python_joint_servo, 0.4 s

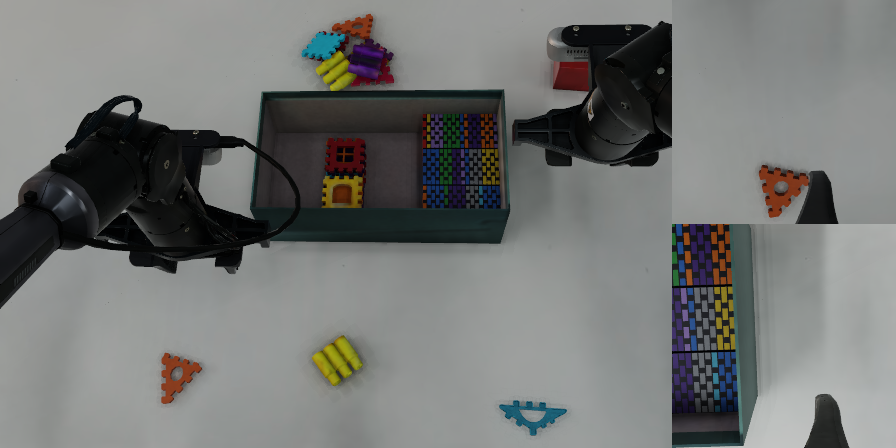R joints 27 104 -77 -13 55 35, 371 -162 158, 24 -1 -97, -2 -100 1, 49. L joints -16 91 -54 0 56 -15, 261 233 139, 0 1 -100, -2 -100 -1, 57. Camera -12 24 856, 40 9 -91, 3 -100 -8
right.servo_j([0.471, 1.817, -1.342, -0.225, 0.954, 0.605])
right.gripper.move(0.049)
left.servo_j([-0.285, 1.587, -0.943, 0.004, 0.984, -0.263])
left.gripper.move(0.057)

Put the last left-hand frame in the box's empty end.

finish()
